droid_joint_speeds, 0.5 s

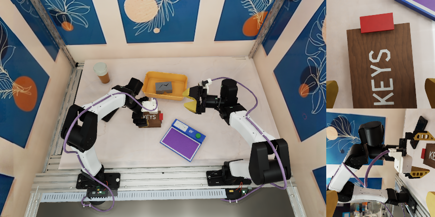R joints 9 73 43 10 -69 66, 287 -111 247, 20 97 -12, 4 -14 -99, 92. L joints -27 103 73 -45 22 65, 309 77 79, 2 -44 -90, -100 7 -6, 93. Camera -172 -12 961, 51 0 -86, -2 -100 -2

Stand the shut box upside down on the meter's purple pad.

[0.00, 0.00, 0.00, 0.00, 0.00, 0.00, 0.00, -0.01, 0.11, -0.01, 0.02, -0.01, -0.07, 0.00]
